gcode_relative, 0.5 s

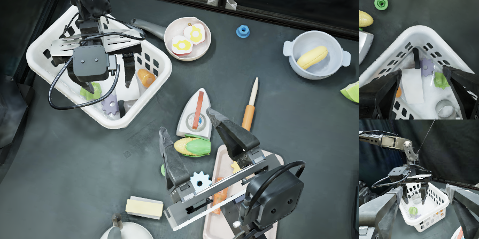R 1 -9 324, 76 65 2, 64 -73 -24, 61. L 99 170 140, -41 -15 -90, -40 92 3, 61. Camera -117 -24 719, 30 7 -95, 24 -97 0

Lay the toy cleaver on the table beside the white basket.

T2 G91 G1 X4.2 Y-0.8 Z-11.8 A0.0 B1.0 C0.5 S33.5
